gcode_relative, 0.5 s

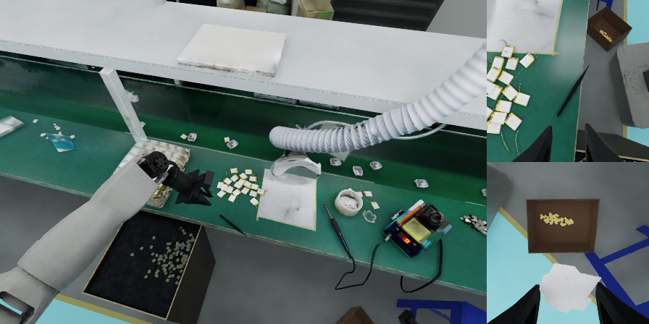R 162 -520 -157, 14 8 -99, 56 -83 1, 48. L 515 167 173, -8 -64 -77, -99 13 0, 28. Base. Camera 160 57 860, 59 0 -80, 1 -100 1

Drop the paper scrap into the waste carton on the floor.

T1 G91 G1 X-15.8 Y-1.5 Z-78.9 A0.6 B0.7 C-0.2 S43.2
T2 G91 G1 X0.0 Y0.0 Z0.0 A0.0 B0.0 C0.0 S28.2
